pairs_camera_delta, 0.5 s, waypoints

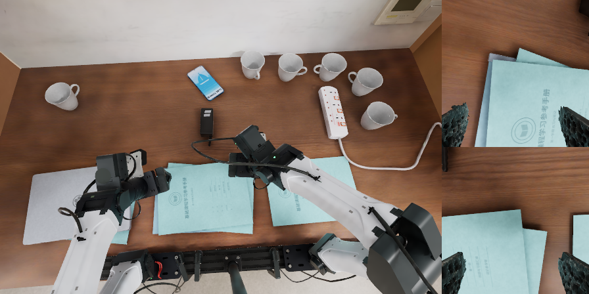R 78 60 730, -18 10 98, 98 5 17, 84. L -196 101 717, 25 -8 97, 92 -29 -26, 84. Camera 789, -1 -36 -93

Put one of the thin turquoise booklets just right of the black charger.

R: position x=-20 y=-5 z=+1 rotation rx=-3.5 ry=-2.0 rz=-0.3 grip=-1 | L: position x=+2 y=-10 z=-2 rotation rx=-1.8 ry=+2.5 rz=-0.3 grip=-1
